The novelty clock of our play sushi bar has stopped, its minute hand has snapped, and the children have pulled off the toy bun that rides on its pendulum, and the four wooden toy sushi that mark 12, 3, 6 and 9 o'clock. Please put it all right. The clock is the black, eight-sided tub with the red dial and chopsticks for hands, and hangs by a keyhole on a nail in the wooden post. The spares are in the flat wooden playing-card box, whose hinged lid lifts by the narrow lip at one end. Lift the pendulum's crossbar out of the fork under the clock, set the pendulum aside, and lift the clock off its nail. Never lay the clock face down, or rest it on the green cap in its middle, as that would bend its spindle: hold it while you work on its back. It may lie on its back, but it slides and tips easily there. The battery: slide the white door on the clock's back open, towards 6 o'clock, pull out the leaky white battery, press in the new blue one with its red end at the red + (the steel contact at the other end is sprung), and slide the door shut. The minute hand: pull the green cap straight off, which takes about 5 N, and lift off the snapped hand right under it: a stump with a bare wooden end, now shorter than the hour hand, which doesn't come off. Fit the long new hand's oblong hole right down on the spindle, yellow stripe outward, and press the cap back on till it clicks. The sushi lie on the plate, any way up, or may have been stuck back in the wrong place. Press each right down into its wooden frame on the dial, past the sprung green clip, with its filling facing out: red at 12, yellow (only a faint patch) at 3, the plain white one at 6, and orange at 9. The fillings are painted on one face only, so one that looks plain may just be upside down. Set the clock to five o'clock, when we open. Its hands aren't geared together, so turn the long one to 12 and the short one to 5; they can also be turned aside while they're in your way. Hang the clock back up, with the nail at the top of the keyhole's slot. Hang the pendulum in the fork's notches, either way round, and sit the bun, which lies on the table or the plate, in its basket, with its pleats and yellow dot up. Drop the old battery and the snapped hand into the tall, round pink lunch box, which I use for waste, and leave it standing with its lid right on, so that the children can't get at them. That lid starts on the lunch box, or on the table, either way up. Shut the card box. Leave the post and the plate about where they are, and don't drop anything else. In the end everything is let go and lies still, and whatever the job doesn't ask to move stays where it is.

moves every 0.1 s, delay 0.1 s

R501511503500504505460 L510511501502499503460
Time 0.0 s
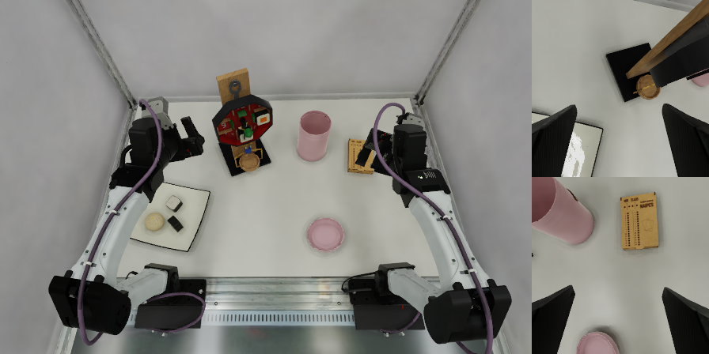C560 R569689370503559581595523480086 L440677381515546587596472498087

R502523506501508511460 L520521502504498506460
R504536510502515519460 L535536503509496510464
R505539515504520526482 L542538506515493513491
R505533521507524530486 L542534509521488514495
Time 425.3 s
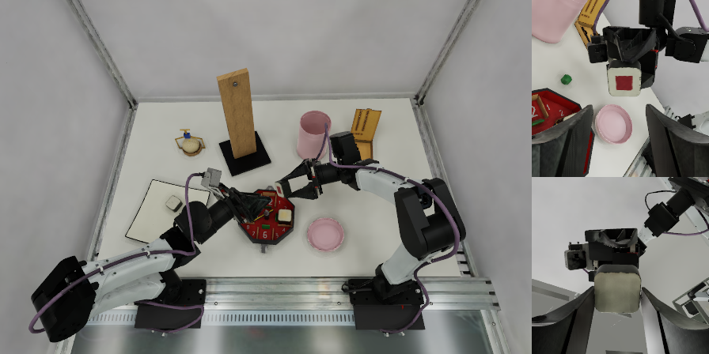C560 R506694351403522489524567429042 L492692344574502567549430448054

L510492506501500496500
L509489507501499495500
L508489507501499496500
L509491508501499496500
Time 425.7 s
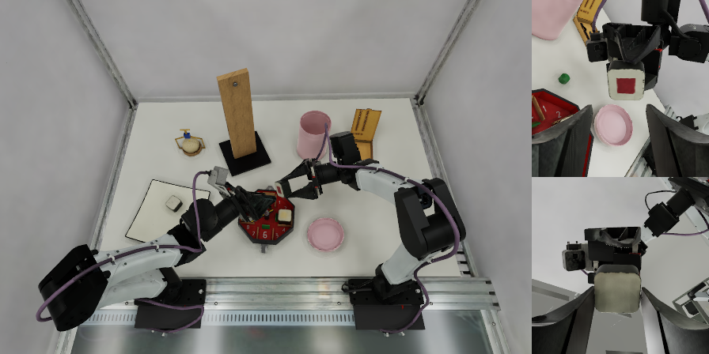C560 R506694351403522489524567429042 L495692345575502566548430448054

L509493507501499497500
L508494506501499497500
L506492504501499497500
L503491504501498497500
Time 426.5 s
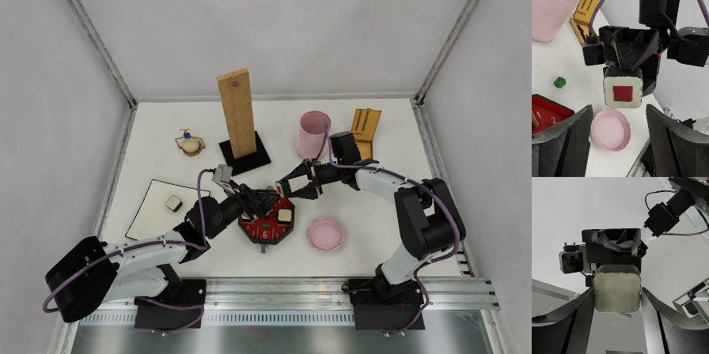C560 R506694351403522489524567429042 L497692346575501566548429448054

L501493503
L501494503
L501494503
L501494503
L501494503
L501494503
L501494503
L501494503
L501494503
L501496502
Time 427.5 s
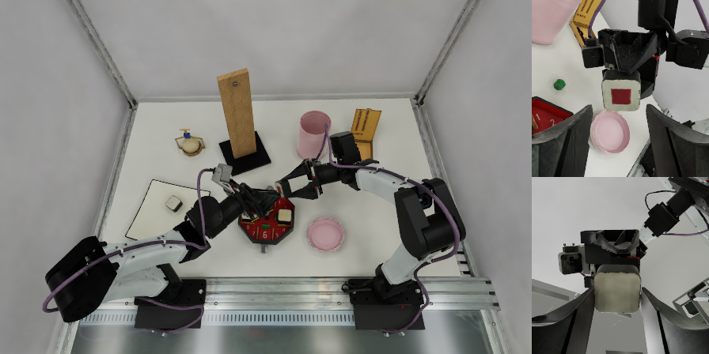C560 R506694351403522489524567429042 L498691347575501567547429448054

hold
hold
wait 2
L504502502
L506502504
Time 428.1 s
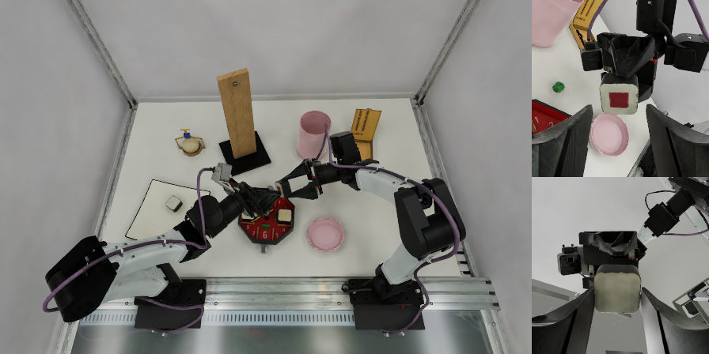C560 R506694351403522489524567429042 L498690347574500567547429448054

L508502505
L508500505
L506498503
L506498503500500498500
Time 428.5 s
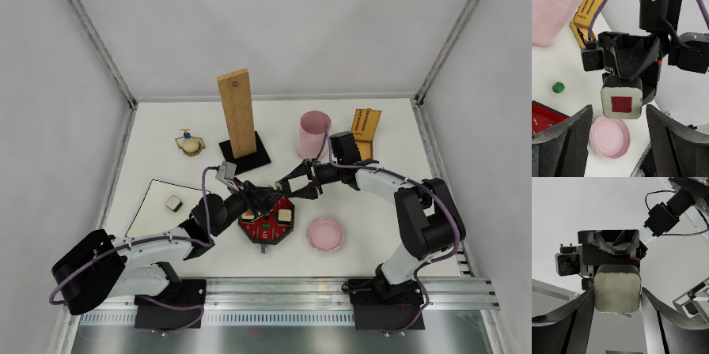C560 R506694351403522489524567429042 L500692349574501567548429448054

L506499504
L506500504
L504499503
L501498501
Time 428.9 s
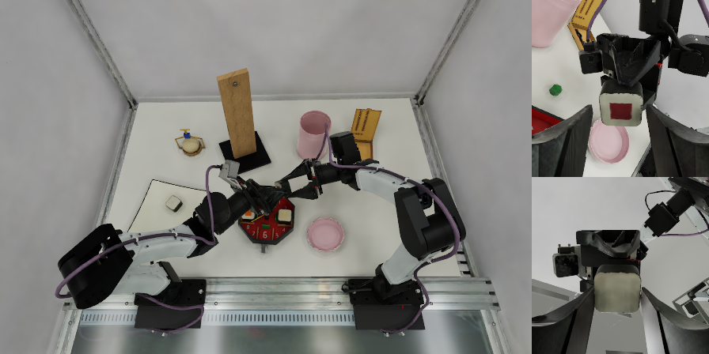C560 R506694351403522489524567429042 L502692350574501567547429448054

L500497500
hold
L500499500500500500460
L500499500500500500460
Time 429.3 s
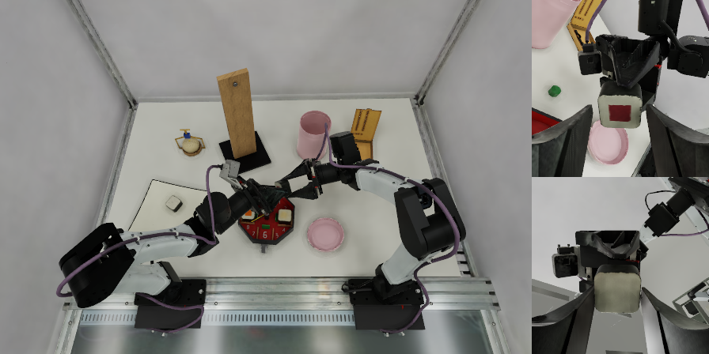C560 R506694351403522489524567429042 L502692350574500567547428448049

L500499500500500500460
L499500500500499500460
L499500500500499500460
L499500500500499500460
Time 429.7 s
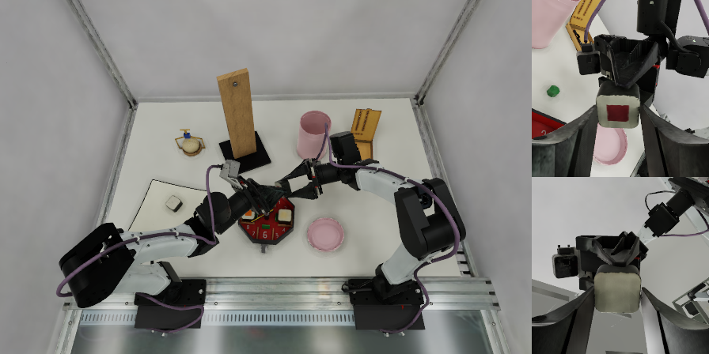C560 R506694351403523489524567429042 L502691350574500567546428448041

hold
hold
hold
hold
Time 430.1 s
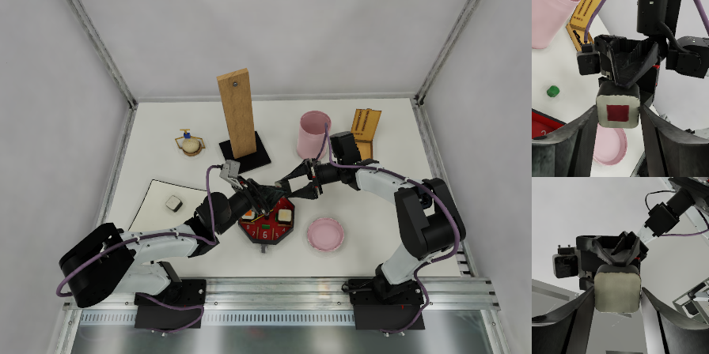C560 R506694351403522489524566429042 L503691350574500567546428449041

R499500500501500501514
R499500500501500501514
R499500500501500501513
hold
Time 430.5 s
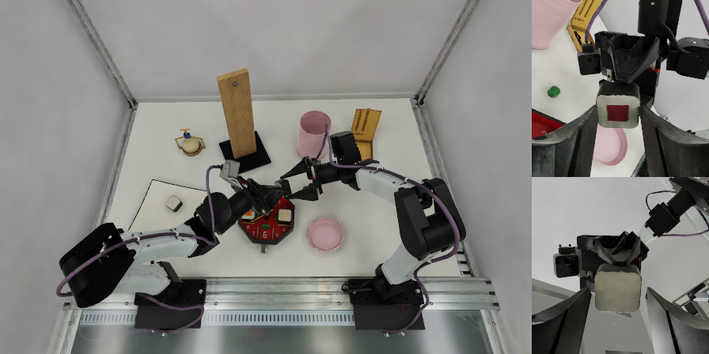C560 R506694351403522489523567430053 L502691350573500568547428449041

hold
hold
R500502499
R500502499
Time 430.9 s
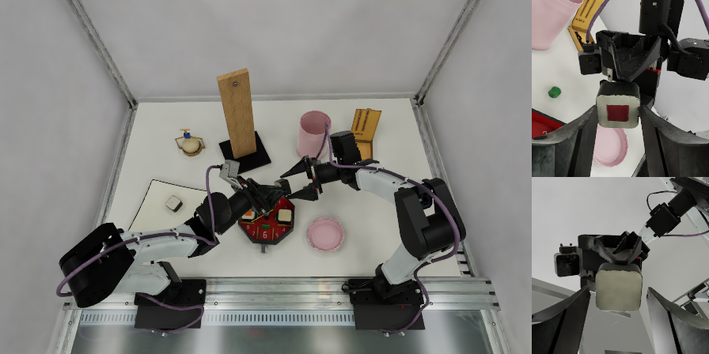C560 R506693351403522489523567430054 L502691350573500568547428449041

R500502498
R500503498
R500503498
R500503498
R500503498
R500503498
R500503498
R500503498
R500503499
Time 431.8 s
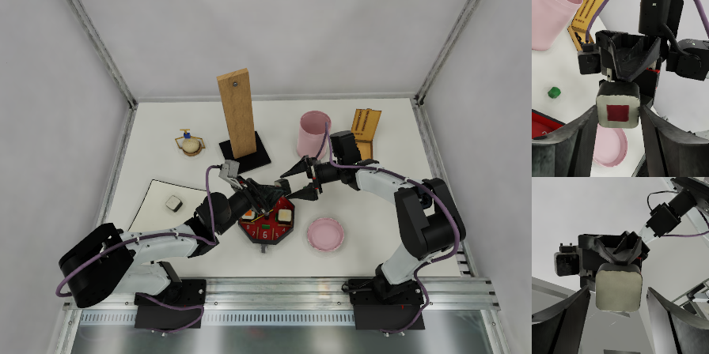C560 R506694351403521489523568430054 L502691350573499568547428449041

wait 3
R501500500
R502500500
R501495503501500500500
R500489506503500501500
R501490506503500501500
R502490506503500501500
R503492504
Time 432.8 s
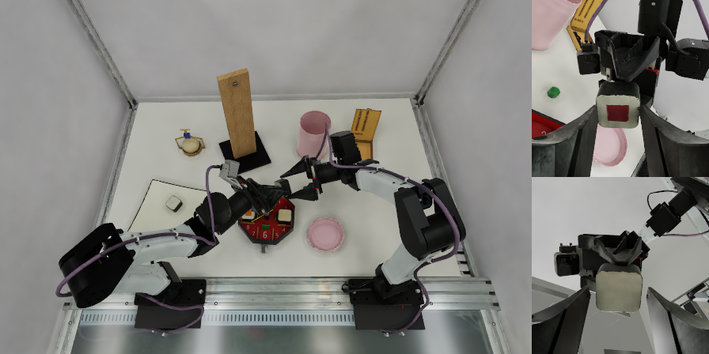C560 R506693351403521489523568430054 L502691350574499568547428449041

R504494504
R504494504
R504494503502500500500
R508493504
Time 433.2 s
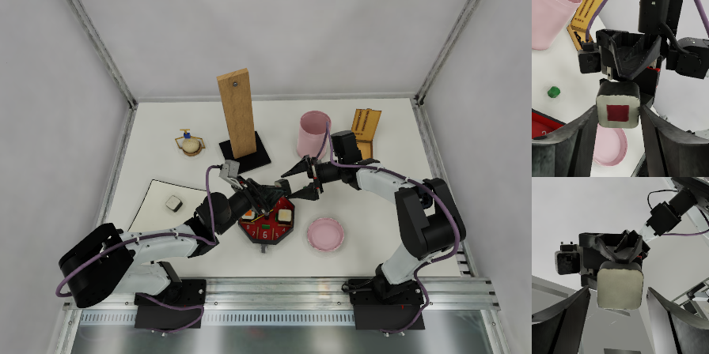C560 R506693351403521489523568430054 L502691350574500568547428449041

R511492504
R515490504502500500500
R516489503
R516489501
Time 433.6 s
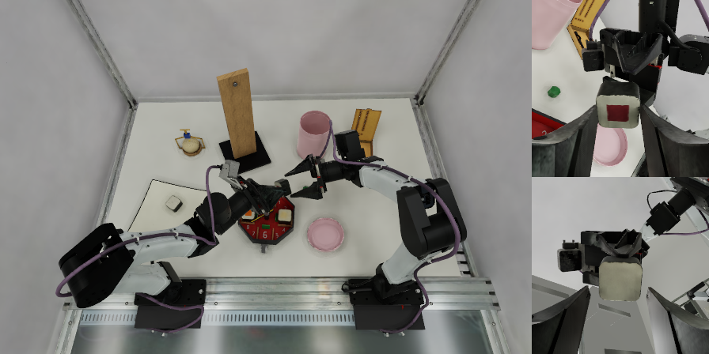C560 R509693352403521490522568430054 L502691350574500568547428449041

R516489500501499500500
R516489500 L499508505497500505490
R516489500 L498516510494499510490
R519491502504500497500 L497526517489499517490
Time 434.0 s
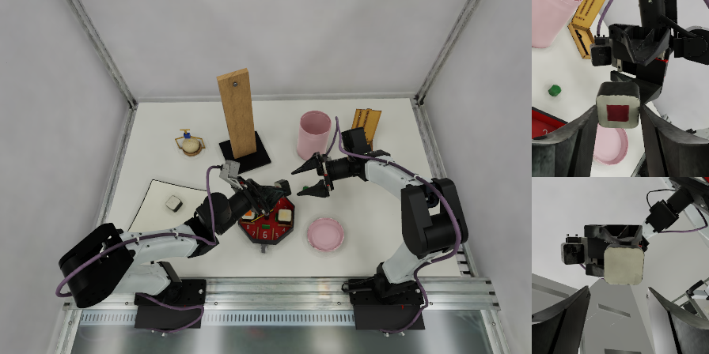C560 R514691353403522490523568430054 L502694349574504567549428450041

R521494505507501494500 L495528524486497522490
R525502514514502487500 L495525527485497525490
R527511522520504481500 L495529524483498529490
R530522528524504474500 L493537519480498533490
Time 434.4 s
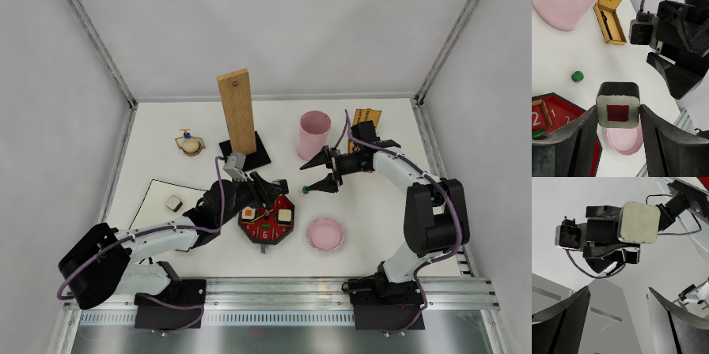C560 R520688357404528495525575438054 L501699356569526567563432461041

R533529530526504471500 L490542517478498535490
R535533532526504468500 L487541513478498536490
R538535533526504467500 L483539512478497537490
R540535535526504465500 L480535509478497537490
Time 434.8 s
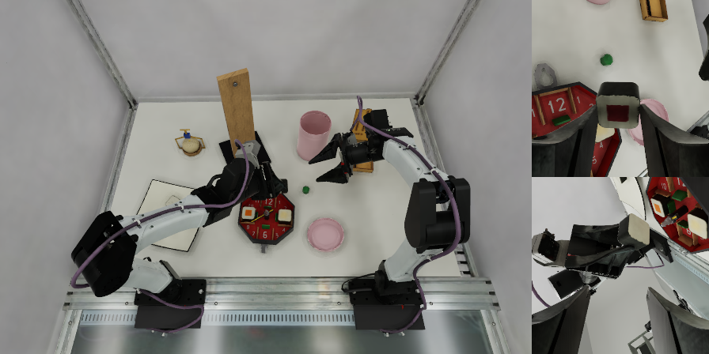C560 R529695365413549510541580456054 L502707360557557559580447474041

R542534537526503465500 L478532508478496538490
R545533539527503463500 L475529505479496538490
R547532542527503463500 L472527502479496539490
R550533543527503461500 L470524497479496539490
